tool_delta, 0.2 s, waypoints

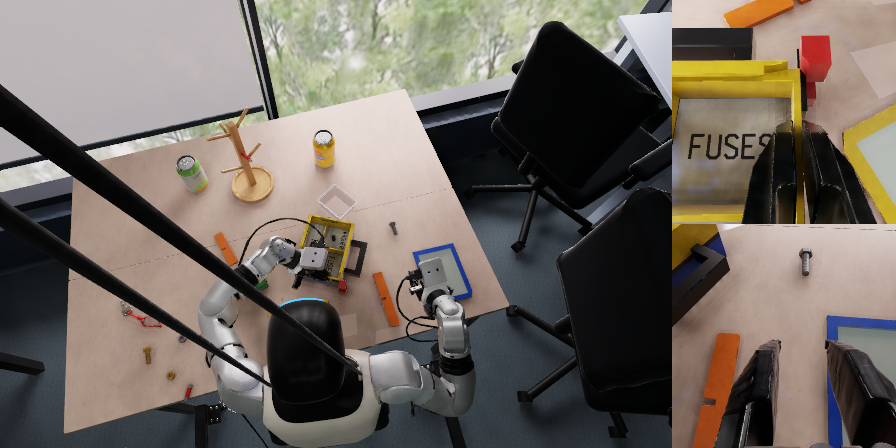R 177 941 352, -27 54 80, 95 1 31, 27. L -45 982 356, 72 68 -18, -24 0 -97, 4. Camera 1041, -2 89 46, 100 2 0

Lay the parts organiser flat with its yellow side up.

R500500500500500500501 L500499500500500498538
